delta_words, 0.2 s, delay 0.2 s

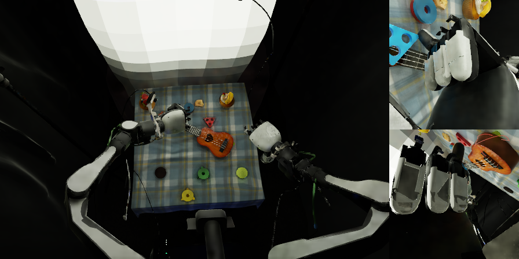R 231 1027 347, -42 91 -1, 49 22 -84, 93, tips 37 135 71, 40 13 87, 26 79 3, 39 82 -12, 57 74 -22. L -96 1052 481, -1 89 46, 99 -5 11, 45, tips 22 -107 82, 23 -40 88, 19 -76 14, 35 -76 4, 52 -75 -7. Camera 1095, -1 93 37, 100 1 0

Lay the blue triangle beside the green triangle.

R right 0 L left 1 up 12 near 2 tipaway 5 tipleft 3 close 6t500500500i500501500
